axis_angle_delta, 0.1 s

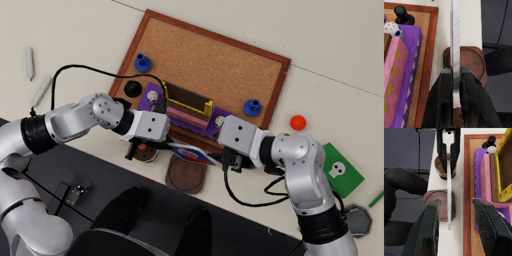R 269 -44 199, -11 76 -64, 99 8 -7, 32. L 248 45 124, 2 -76 -65, -99 -9 8, 6. Camera 147 -46 849, 21 8 -97, 37 -93 0

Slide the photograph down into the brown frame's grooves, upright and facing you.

left position: 0.5 0.2 0.3; rotation: -0.29 -0.41 0.87 1.0; gripper: 0.0
